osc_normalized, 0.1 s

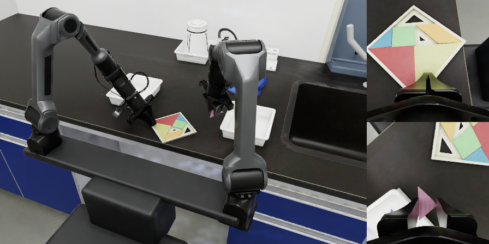R 339 -123 84, 5 4 -100, 56 83 6, 27. L 263 84 23, 3 -59 -81, -100 0 -4, 0. Camera -515 -365 730, 72 30 -62, 39 -92 0

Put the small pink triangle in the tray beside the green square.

[-0.036, 0.066, -0.025, -0.002, 0.010, -0.018, 0.45, 0.000, 0.000, 0.000, 0.000, 0.000, 0.000, 1.00]
